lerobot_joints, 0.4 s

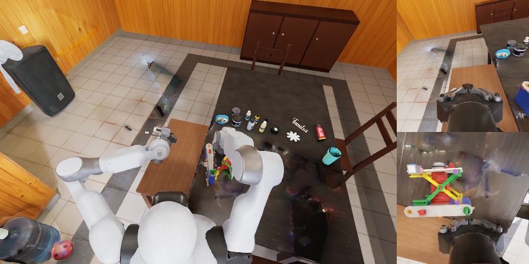R joints -83 -85 34 107 -90 -2 46, 417 -170 185, 0 12 -99, -100 -5 -1, 0. L joints -37 -47 61 -113 -127 27 -70, 608 78 251, 79 -9 -60, -22 -96 -14, 0. Camera -119 -62 1162, 63 -1 -77, 1 -100 2
{"right_j1.pos": -83.5, "right_j2.pos": -85.1, "right_j3.pos": 34.3, "right_j4.pos": 107.1, "right_j5.pos": -89.6, "right_j6.pos": -2.1, "right_j7.pos": 46.5, "right_grip.pos": 0, "left_j1.pos": -36.7, "left_j2.pos": -47.1, "left_j3.pos": 60.8, "left_j4.pos": -112.9, "left_j5.pos": -126.8, "left_j6.pos": 26.9, "left_j7.pos": -70.1, "left_grip.pos": 0}

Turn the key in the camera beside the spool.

{"right_j1.pos": -85.0, "right_j2.pos": -80.7, "right_j3.pos": 37.7, "right_j4.pos": 107.6, "right_j5.pos": -92.9, "right_j6.pos": 2.4, "right_j7.pos": 44.8, "right_grip.pos": 21, "left_j1.pos": -36.7, "left_j2.pos": -47.1, "left_j3.pos": 60.8, "left_j4.pos": -112.9, "left_j5.pos": -126.8, "left_j6.pos": 26.9, "left_j7.pos": -70.1, "left_grip.pos": 0}
